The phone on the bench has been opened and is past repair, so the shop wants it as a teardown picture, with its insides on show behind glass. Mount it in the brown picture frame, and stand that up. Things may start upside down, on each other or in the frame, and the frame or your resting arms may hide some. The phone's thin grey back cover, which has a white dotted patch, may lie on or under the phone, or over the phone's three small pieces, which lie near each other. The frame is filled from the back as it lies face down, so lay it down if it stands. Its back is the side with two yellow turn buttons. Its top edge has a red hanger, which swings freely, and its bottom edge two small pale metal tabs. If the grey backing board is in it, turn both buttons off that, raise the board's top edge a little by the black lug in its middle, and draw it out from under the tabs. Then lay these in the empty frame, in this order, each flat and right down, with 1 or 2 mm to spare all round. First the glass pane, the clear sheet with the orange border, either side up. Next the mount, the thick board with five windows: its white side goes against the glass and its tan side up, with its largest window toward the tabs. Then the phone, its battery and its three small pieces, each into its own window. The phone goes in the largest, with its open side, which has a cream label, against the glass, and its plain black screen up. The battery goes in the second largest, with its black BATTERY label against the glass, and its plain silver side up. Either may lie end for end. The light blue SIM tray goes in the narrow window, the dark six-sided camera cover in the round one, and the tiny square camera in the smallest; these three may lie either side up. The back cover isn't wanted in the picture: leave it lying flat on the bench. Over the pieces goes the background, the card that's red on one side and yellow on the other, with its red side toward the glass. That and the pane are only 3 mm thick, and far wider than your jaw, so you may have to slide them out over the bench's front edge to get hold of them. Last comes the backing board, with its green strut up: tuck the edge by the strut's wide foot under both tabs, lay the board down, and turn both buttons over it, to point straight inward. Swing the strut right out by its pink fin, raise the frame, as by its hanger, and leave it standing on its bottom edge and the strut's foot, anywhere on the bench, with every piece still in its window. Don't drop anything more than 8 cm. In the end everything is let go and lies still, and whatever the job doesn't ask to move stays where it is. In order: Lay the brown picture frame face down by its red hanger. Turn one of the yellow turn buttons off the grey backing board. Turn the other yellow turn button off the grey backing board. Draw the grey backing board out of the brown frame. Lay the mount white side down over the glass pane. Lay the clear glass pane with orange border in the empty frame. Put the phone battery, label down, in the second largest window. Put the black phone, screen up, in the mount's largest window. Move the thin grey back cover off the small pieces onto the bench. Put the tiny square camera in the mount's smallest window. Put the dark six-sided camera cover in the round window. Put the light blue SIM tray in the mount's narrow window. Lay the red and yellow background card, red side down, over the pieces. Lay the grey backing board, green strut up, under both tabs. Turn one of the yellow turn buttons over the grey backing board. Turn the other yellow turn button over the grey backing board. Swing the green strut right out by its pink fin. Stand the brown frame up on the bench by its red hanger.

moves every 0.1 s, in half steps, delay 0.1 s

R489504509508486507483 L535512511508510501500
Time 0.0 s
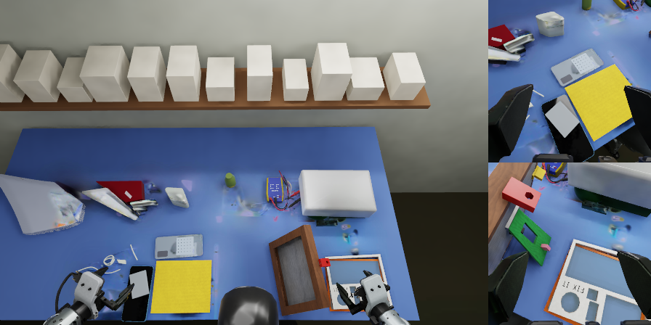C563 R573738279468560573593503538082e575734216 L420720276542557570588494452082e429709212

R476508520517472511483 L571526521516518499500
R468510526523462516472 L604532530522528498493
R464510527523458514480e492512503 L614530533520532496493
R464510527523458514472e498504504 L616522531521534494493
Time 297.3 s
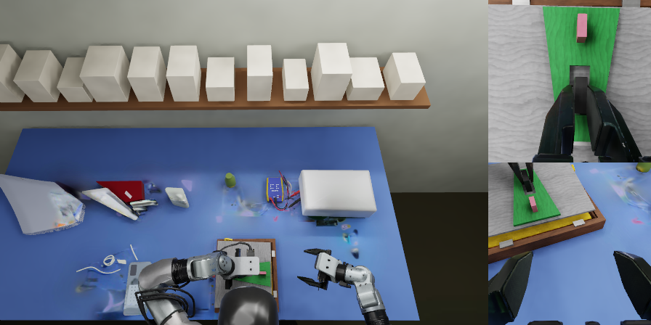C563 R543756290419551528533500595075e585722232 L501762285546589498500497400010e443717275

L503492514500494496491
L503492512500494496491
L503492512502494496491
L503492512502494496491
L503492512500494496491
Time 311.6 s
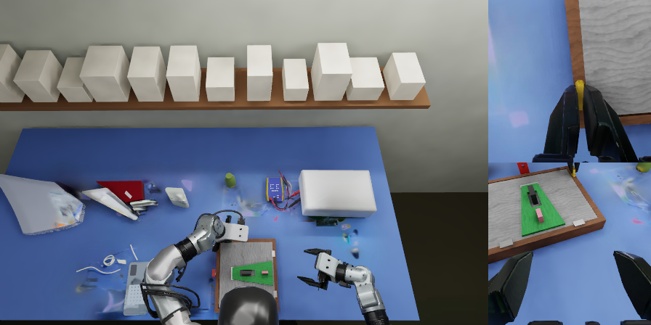C563 R543756290419551528533500595075e585722232 L489768312531595498489501401005e448713278

L498504498
L498504498
L500504498500500500504
L498504498
L498504498
L498504500
L498504500
L498504500
L498504500
L498504500
L498504500
L498504500
L498504500
L498504500
L498504498
L498504498504470502500
L498504498508440505500
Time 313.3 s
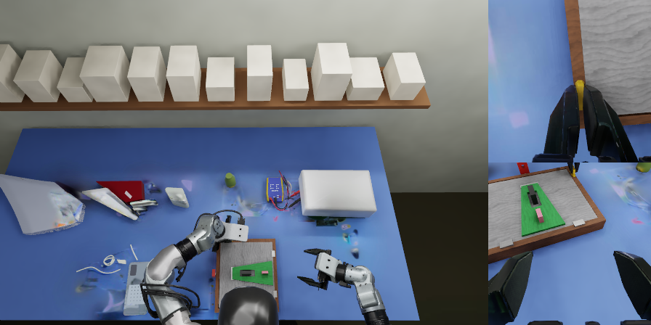C563 R543756290419551528533500595075e585722232 L489768312531595499492502400005e448715278

L498502498510418503500
L498502496512414503500
L498502496514416499500
L496500496516416495500
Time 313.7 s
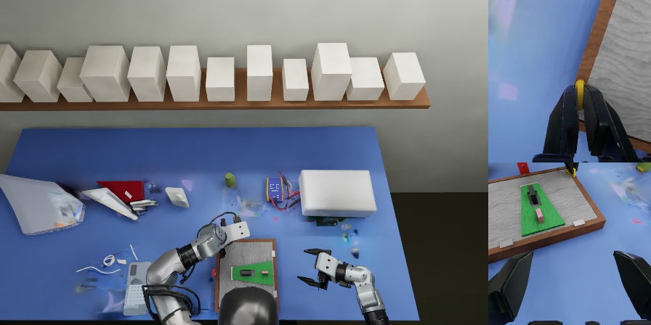C563 R543756290419551528533500595075e585722232 L489768312525594521541509409006e448720277

L496498498517418489500
L500500500500500500504
L500500500500500500500
L498502506500506502500
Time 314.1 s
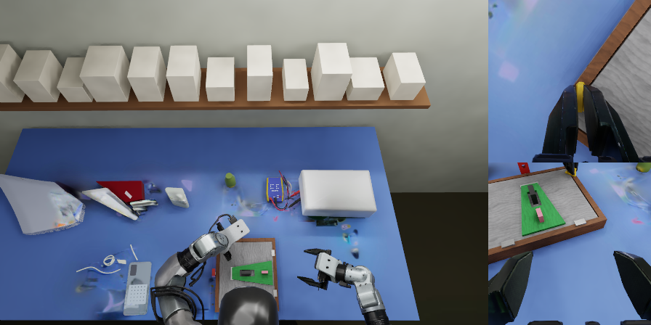C563 R543756290419551528533500595075e585722232 L488769312523593530555512418007e450727276

L502502504
Le496488502
hold
hold
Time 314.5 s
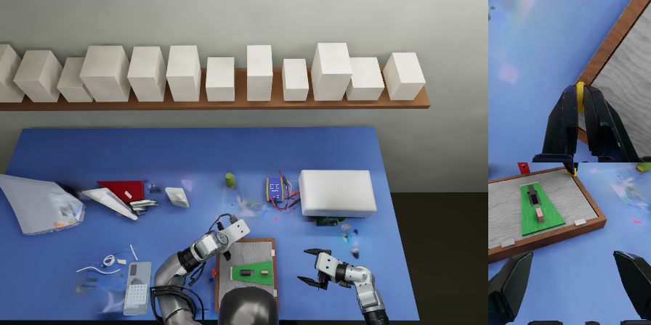C563 R543756290419551528533500595075e585722232 L489769312524593528554511417006e450726276

hold
hold
L504500500503496484500
L504500500502492468500
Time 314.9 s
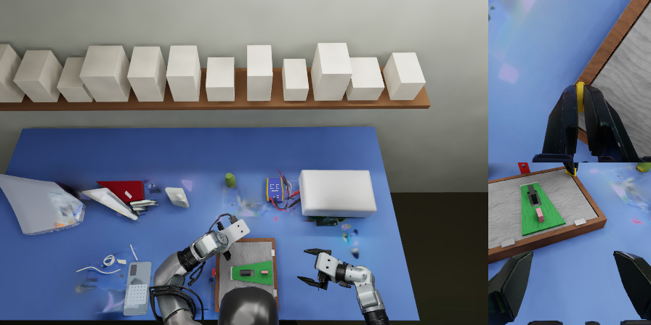C563 R543756290419551528533500595075e585722232 L489769312525592528555510417006e448726275

L504498502503488458500
L506498502503486456500
L504498502511478465500
L504498502518470473500
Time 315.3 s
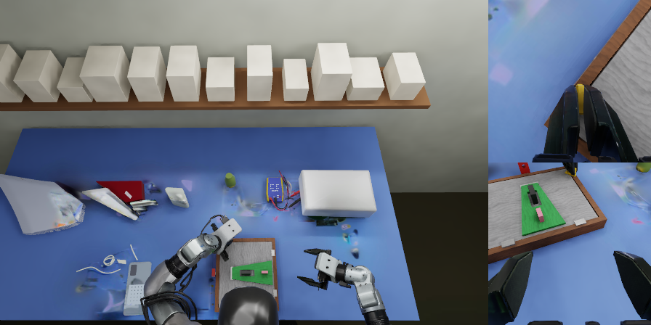C563 R543756290419551528533500595075e585722232 L489769313545583534564498423005e443730268

L504496502520464479500
L504496500519462481500e495540456
L502496500517460485504e503540460
L500498498515458489500
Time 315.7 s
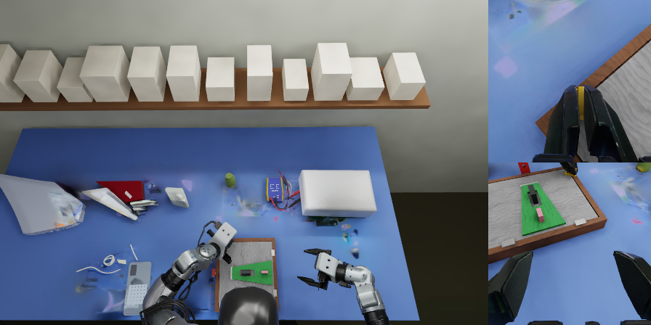C563 R543756290419551528533500595075e585722232 L489769313543572554580498440005e442738261

L500498498511456493500
L500498498511456493500
L500498498508456497500
L500498498508456497500
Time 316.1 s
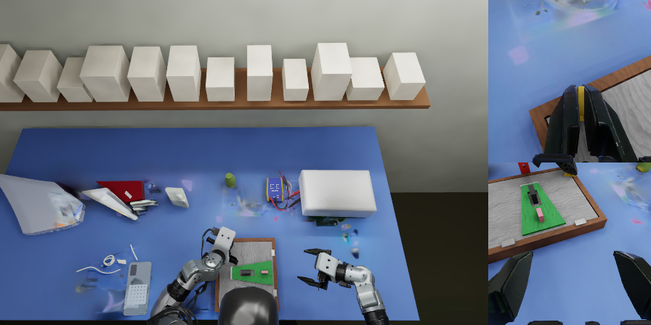C563 R543756290419551528533500595075e585722232 L489769313528567569593498464005e447745255

L502500496504456498500
L502500496504456498500
L502500496502458500500
L504500496502462500500
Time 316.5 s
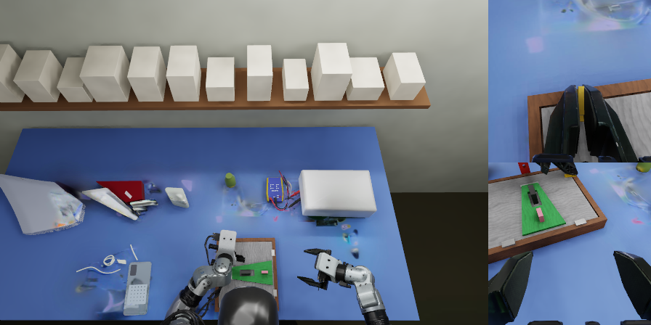C563 R543756290419551528533500595075e585722232 L489769313508565576600498491005e455751253

L504500496502476500500
L506500496502492500500
L506498496
L506498496
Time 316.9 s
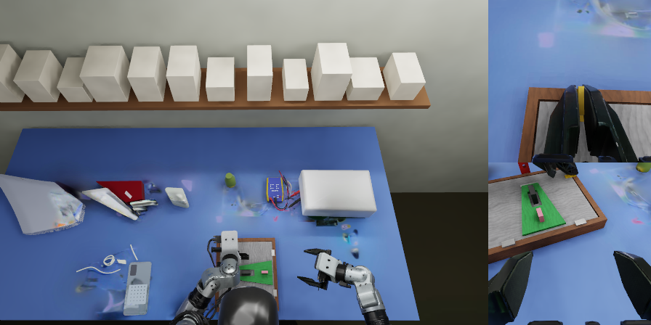C563 R543756290419551528533500595075e585722232 L489769313499564576600498503005e459752252

L506500496500502500516
L506500496500502500516
L510498497500504500511
L512496497
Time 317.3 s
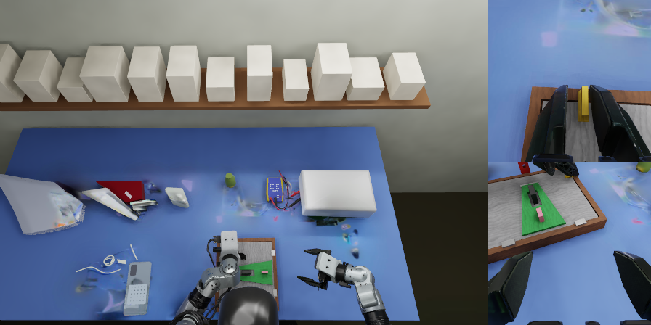C563 R543756290419551528533500595075e585722232 L488769313497565576600500504020e459752252

L514496497500506498500
L516496497502506496500
L514496497502506496500
L516496497502506496500
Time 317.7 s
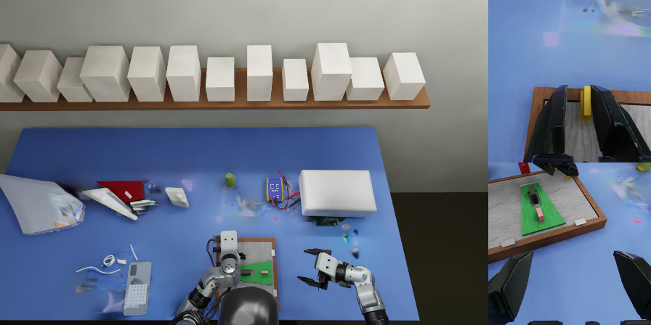C563 R543756290419551528533500595075e585722232 L488769314496565576600500504020e459752252

L514496495500506498500
L515482485500506498500
L516468475500506496500
L519456467502506496500e525508492
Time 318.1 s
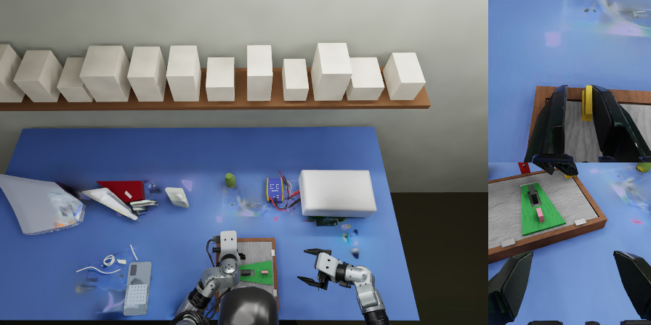C563 R543756290419551528533500595075e585722232 L487768312495565576600502505020e460753252

L519452465502506496500e531508492
L516468475502508496500
L513482487502508498500
L515492493502508498500
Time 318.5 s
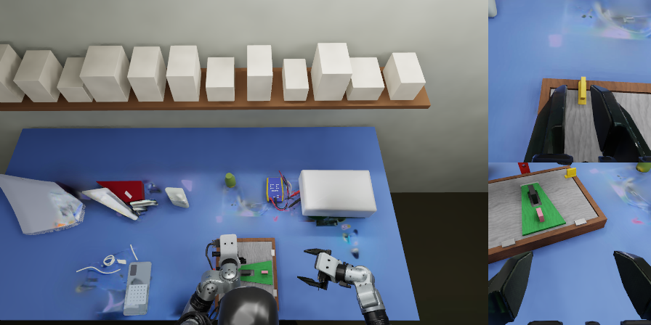C563 R543756290419551528533500595075e585722232 L488762309496564576600500505020e463753252

L515496493500508498500
L516496495500508496500
L516496495500508496500
L516494495502506496500
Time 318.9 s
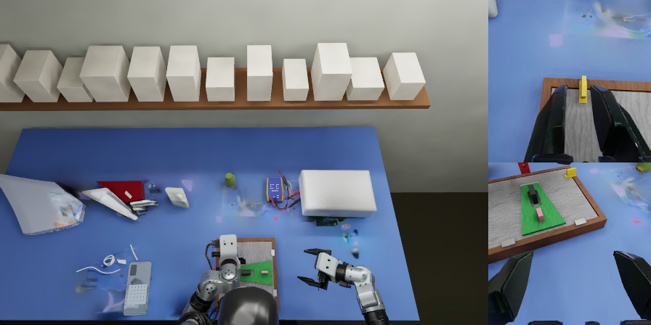C563 R543756290419551528533500595075e585722232 L488762308496565576600501505020e463753252

L516496495502506496500
L516496495502506496500
L516496495502508496500
L516496495500508496500
L516496495500508496500
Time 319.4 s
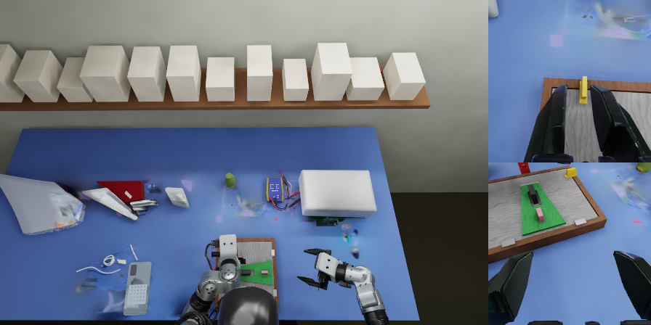C563 R543756290419551528533500595075e585722232 L488762309496565576600500505020e463753252

L516496495500506498500
L516496495502506498500
L516496495502508498500
L518496495502508496500
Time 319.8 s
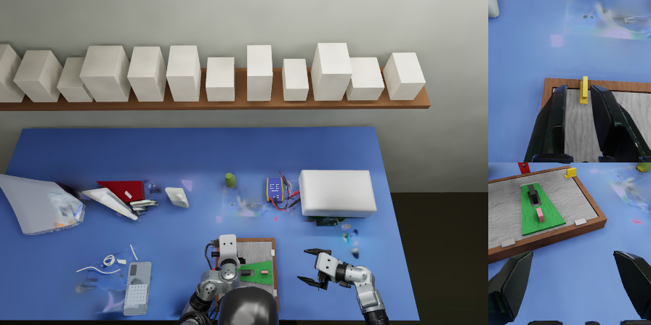C563 R543756290419551528533500595075e585722232 L488762308495565576600501505020e463753252

L518496495500508496500
L516496495500506496500
L516496495502506498500
L516496495502508498500
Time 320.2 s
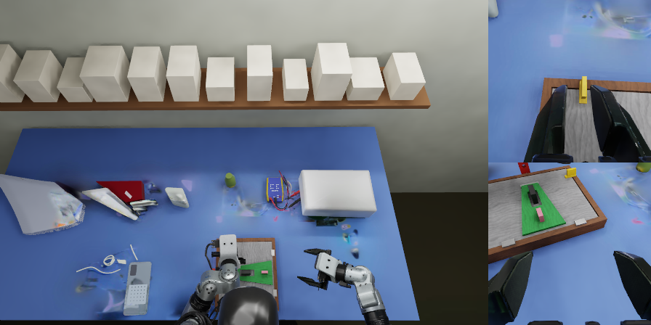C563 R543756290419551528533500595075e585722232 L488762308496565576600501505020e463753252

L516496495502508498500
L516496495500508496500
L516496495500508496500
L516496495500508496500
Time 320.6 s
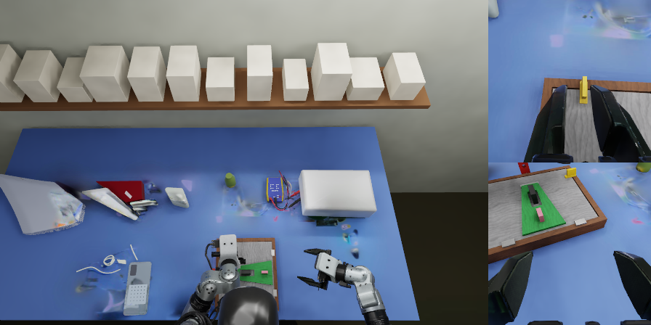C563 R543756290419551528533500595075e585722232 L488762308496565576600501505020e463753252

L516496495502506496500
L516496495502506496500
L516496497502506498500
L516496495502508498500
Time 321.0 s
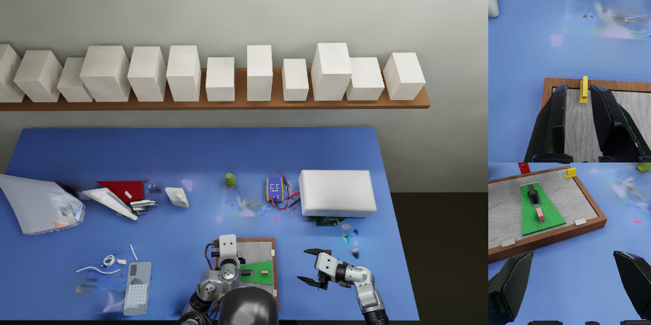C563 R543756290419551528533500595075e585722232 L488762308496565576600501505020e463753252

L516496495502508498500
L516496495502508496500
L518496495502506496500
L516496495500506496500
L516496495500506498500
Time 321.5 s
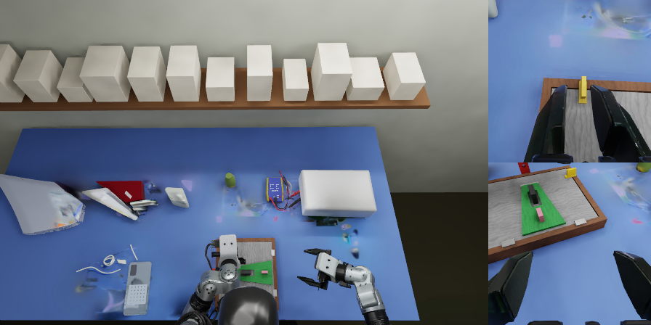C563 R543756290419551528533500595075e585722232 L488762309496564576600501505020e463753252

L516498495500508498500
L516498495502508498500
L516496495502508496500
L516496495500508496500
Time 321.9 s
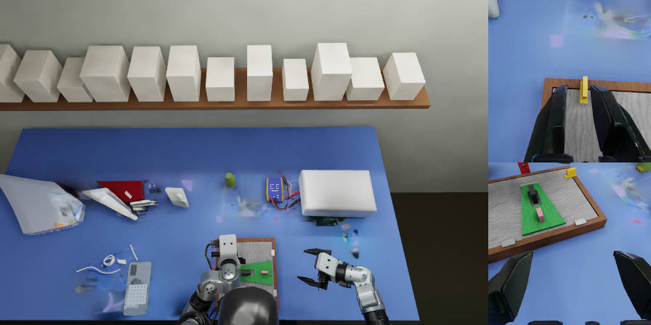C563 R543756290419551528533500595075e585722232 L488762308496565576600501505020e463753252

L516496495500506496500
L516496495500506496500
L516496495502506496500
L516496497502508498500
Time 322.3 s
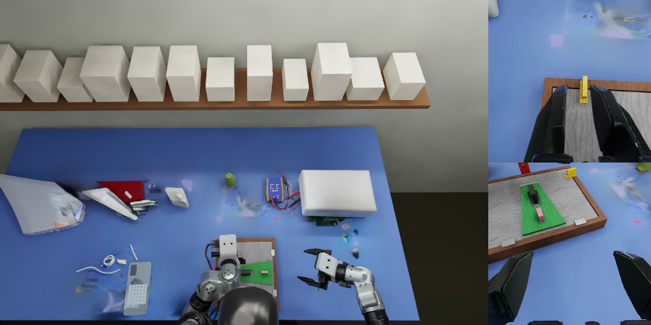C563 R543756290419551528533500595075e585722232 L488762308496565576600501505020e462753252

L516496497502508498500
R484496499517480485500 L484482495502508498500
R466492497534458473500 L454468494502508496500
R454490492547442461491 L412468493502510496500
R455494487549440462491 L390482492500510494500e371450462
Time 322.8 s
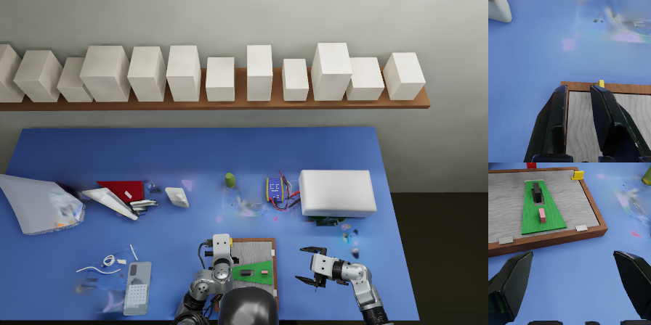C563 R539754290420556522514482597072e585722235 L478759309495564577600502505020e454750250

R459492485551440464490 L378492493501510492500e377442436
R463490485553438466495 L378488497503508490500
R467486487557438468492 L382486501505508488500
R469486490558440472494 L367486504504506496500
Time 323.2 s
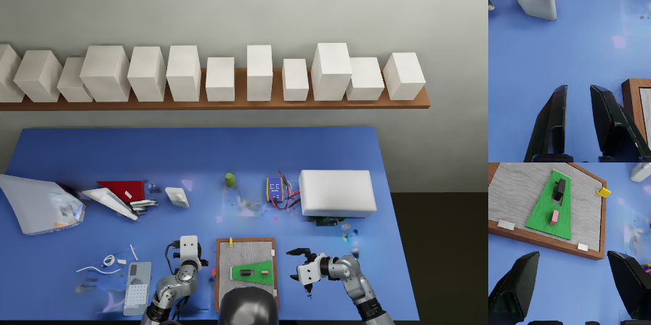C563 R533752288426566514474453584060e585722240 L455759307499566575600499502020e437742241

R468482496560440477491 L411488505504504498500
R468478500560440479494 L458490503
R466478501562440481491 L498496502
R468480502560442483494
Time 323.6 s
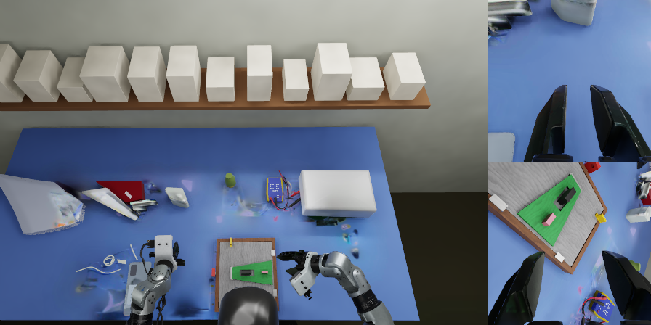C563 R527747290430570514442433547050e583723246 L443758307500564577600499501020e433737235

R464484499557440484490 L504502496
R460486497555438484493 L506502496
R455494487551434484490 L506502496
R453502480548432482493 L506502496
